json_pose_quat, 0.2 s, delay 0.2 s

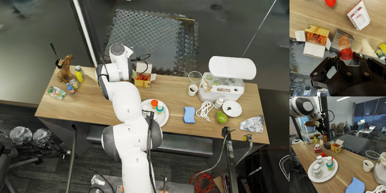R 786 256 204, 37 11 -92, -29 96 0, 44. Camera 5 -3 1198, 52 7 -85, 14 -99 0
{"arm": {"position": [0.786, 0.256, 0.204], "rotation": [0.193, -0.143, 0.970, 0.029], "gripper": 0.044}}

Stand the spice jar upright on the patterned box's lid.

{"arm": {"position": [0.829, 0.271, 0.182], "rotation": [0.190, -0.121, 0.974, 0.021], "gripper": 0.004}}
